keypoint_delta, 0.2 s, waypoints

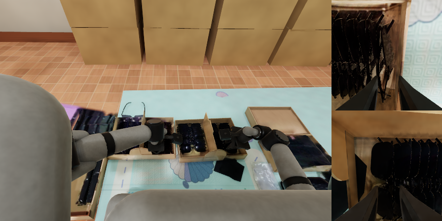R 303 676 421, -35 93 13, -5 -15 99, 28. L -35 670 392, 0 100 4, 2 4 -100, 26. Base. Camera 733, 1 72 69, 100 -1 0

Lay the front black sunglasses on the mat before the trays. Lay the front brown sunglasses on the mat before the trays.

R502511501500499511502503484 L500510503500499510500501483 B500500501
